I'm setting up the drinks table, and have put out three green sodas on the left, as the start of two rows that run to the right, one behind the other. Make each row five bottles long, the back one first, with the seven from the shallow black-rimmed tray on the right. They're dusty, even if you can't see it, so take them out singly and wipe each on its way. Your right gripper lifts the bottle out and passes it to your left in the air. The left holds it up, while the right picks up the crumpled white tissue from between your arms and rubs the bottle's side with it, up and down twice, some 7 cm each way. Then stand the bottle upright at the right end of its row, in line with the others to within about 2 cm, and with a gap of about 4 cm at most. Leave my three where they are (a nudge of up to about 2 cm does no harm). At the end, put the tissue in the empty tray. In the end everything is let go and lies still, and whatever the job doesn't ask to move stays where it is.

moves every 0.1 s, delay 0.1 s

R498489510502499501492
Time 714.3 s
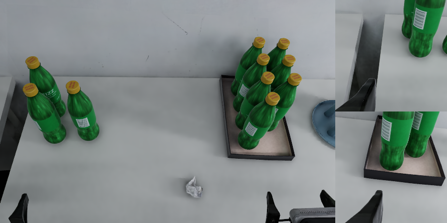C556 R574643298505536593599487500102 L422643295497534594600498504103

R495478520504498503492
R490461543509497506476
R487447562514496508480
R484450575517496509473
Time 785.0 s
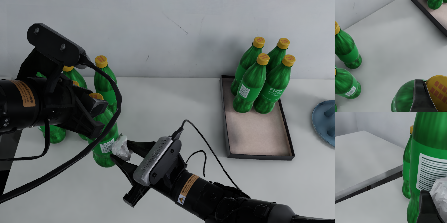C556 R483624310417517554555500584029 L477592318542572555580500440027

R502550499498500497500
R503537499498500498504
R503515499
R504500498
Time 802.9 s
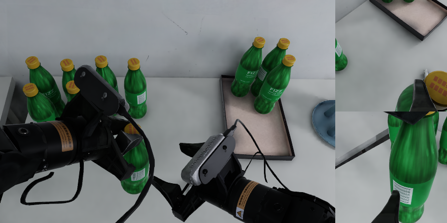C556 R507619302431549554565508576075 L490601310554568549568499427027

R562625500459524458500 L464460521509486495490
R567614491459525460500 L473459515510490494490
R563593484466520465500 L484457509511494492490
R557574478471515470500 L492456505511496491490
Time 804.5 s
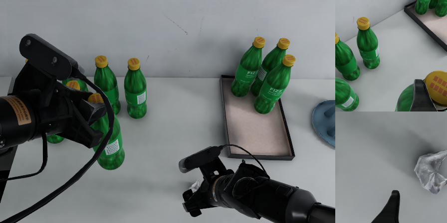C556 R529662303486595528589499546075 L478591317547563561579500439027

hold
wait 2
R499508505500501500495
R498517510500501500495
R495530514501501500490
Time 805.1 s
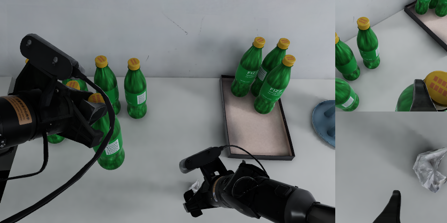C556 R530664303488596527590499545073 L478592317547563561579500439027

R492537517502500501491
R492531514502499502495
R492523511502499502500
R494512507502499502500
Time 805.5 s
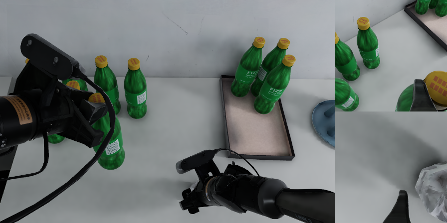C556 R529676307489596526590499543063 L478592318547563561579500439027

R495505505
R496501503502499502495
R497500502501499501495
R497501502501498501490
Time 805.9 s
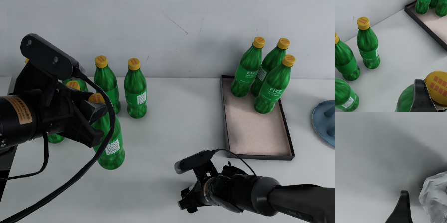C556 R528677308488596527590499543060 L478592318547563561579500439027

R497500502501498501490
R497500502501499501490
R498500501501499501490
R499500501500499500490
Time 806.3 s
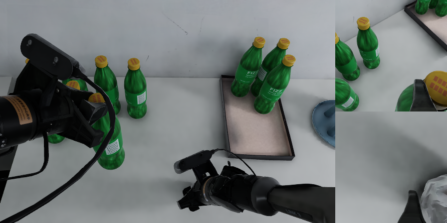C556 R528677308487595527590500543046 L478592318547563561579500439027

R500500500500500500490
R500500500500500500490
R500500500500500500490
R500500500500500500490
